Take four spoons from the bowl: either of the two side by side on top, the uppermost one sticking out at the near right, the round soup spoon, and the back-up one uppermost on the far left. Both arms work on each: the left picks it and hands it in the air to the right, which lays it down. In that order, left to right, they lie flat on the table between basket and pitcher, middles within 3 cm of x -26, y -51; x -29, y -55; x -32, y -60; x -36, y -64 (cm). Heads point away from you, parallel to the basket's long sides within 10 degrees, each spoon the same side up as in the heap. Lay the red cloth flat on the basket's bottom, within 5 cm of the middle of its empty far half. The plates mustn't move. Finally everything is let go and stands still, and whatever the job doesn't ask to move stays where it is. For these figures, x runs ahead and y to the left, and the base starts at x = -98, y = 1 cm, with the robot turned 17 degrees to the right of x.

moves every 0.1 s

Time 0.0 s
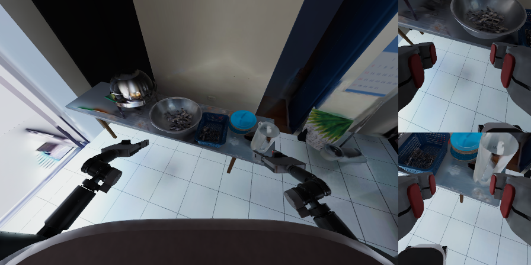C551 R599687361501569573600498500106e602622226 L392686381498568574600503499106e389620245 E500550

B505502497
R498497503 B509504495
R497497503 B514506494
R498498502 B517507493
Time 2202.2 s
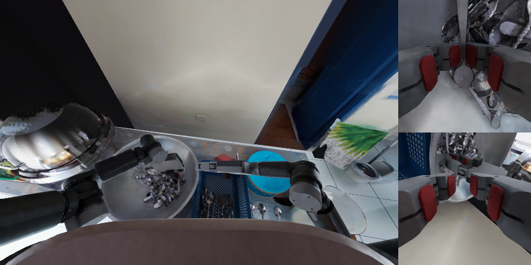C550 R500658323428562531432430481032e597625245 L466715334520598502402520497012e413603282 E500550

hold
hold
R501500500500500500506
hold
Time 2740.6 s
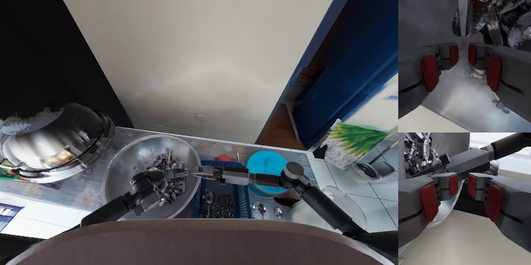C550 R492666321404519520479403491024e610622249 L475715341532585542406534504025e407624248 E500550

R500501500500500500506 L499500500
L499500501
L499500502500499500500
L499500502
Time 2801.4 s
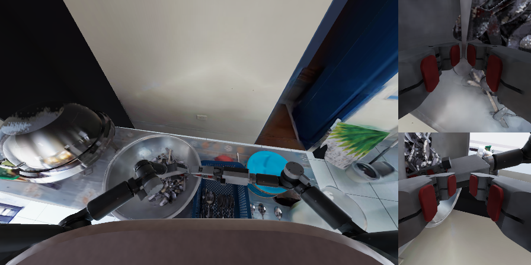C550 R492666321404519520479403491032e609622249 L476717339531590530406534496021e410620258 E500550

hold
hold
hold
R500500500500500500505
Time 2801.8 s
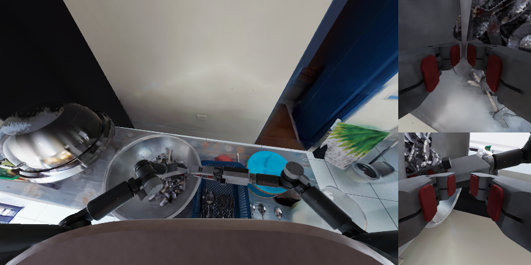C550 R492666321404519520479403491031e609622249 L476717339531590530406534496021e410620258 E500550

hold
hold
R500500500500500500505
hold
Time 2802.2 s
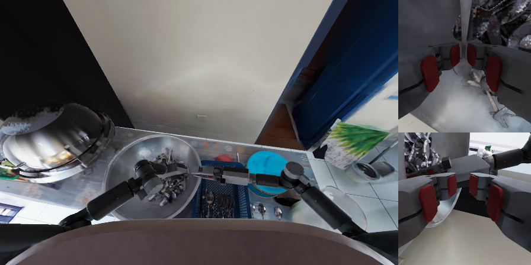C550 R492666321404519520479403491027e609622249 L476717339531590530406534496021e410620258 E500550

hold
R500500500500500500505
hold
hold
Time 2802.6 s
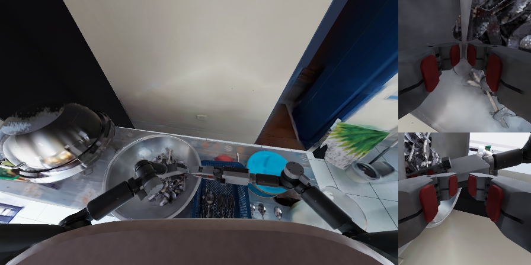C550 R492666321404519520479403491025e609622249 L476717339531590530406534496021e410620258 E500550

hold
R500500500500500500505
hold
hold
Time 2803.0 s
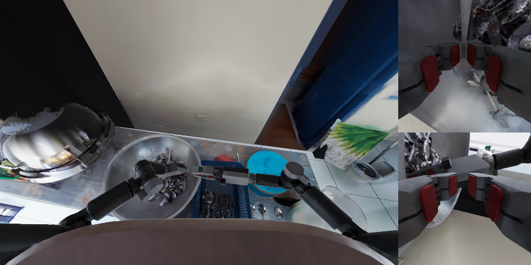C550 R492666321404519520479403491029e609622249 L476717339531590530406534496021e410620258 E500550

R500500500500500500505
hold
hold
R500501500500500500506
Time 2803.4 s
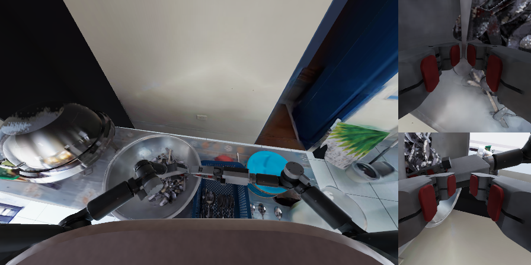C550 R492666321404519520479403491032e609622249 L476717339531590530406534496021e410620258 E500550

hold
hold
R500500500500500500505
hold
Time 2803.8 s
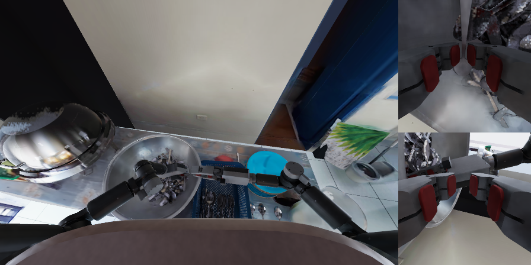C550 R492666321404519520479403491028e609622249 L476717339531590530406534496021e410620258 E500550

hold
R500500500500500500505
hold
hold
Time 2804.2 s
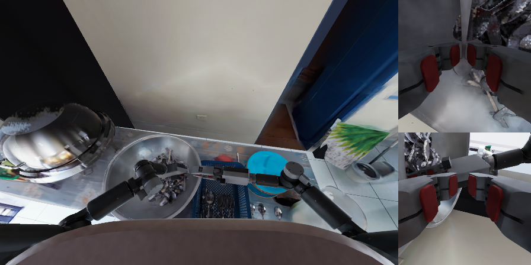C550 R492666321404519520479403491029e609622249 L476717339531590530406534496021e410620258 E500550

hold
hold
hold
hold
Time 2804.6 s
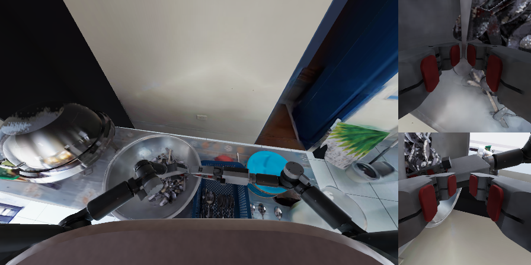C550 R492666321404519520479403491032e609622249 L476717339531590530406534496021e410620258 E500550

hold
hold
hold
hold
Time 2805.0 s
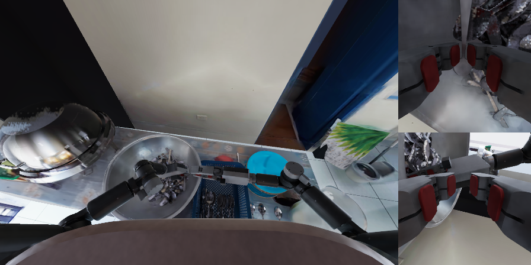C550 R492666321404519520479403491033e609622249 L476717339531590530406534496021e410620258 E500550

hold
hold
R501500500500500500505
hold
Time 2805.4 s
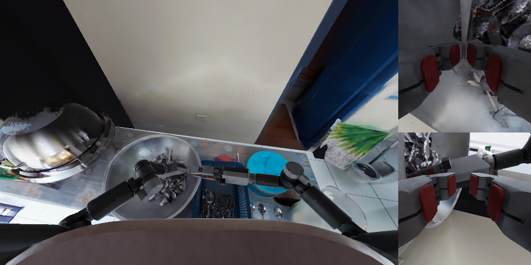C550 R492666321404519520479403491031e609622249 L476717339531590530406534496021e410620258 E500550

hold
R500500500500500500505
hold
hold
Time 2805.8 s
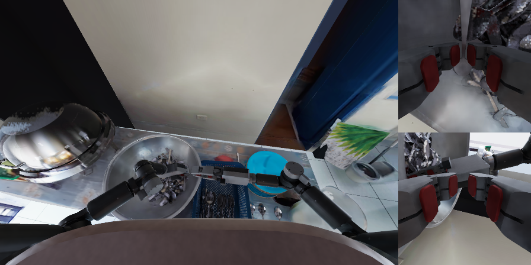C550 R492666321404519520479403491026e609622249 L476717339531590530406534496021e410620258 E500550

hold
R500500500500500500505 L501501499503499501500
L501501499505499501500
hold
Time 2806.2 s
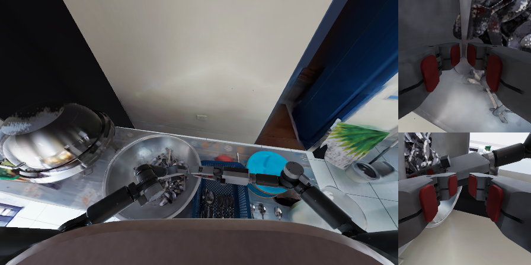C550 R492666321404519520479403491026e609622249 L476716340530589535406533496021e410621255 E500550

R500500500500500500505
hold
hold
R500500500500500500506
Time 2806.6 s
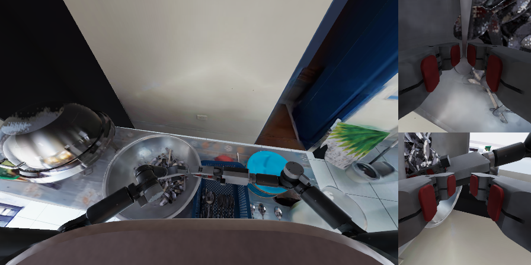C550 R492666321404519520479403491032e609622249 L476716340530589535406533496021e410622254 E500550

hold
hold
R500501500500500500505
hold
